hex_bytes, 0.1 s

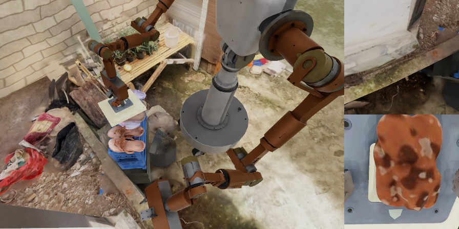R -281 827 571, -4 99 -14, -69 7 72, 68. L -89 740 26, -54 82 -16, -30 -1 96, 83. Base. Camera 1300, 0 86 50, 100 0 0

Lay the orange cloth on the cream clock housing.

800800800800800800277800800800800800800000800800800
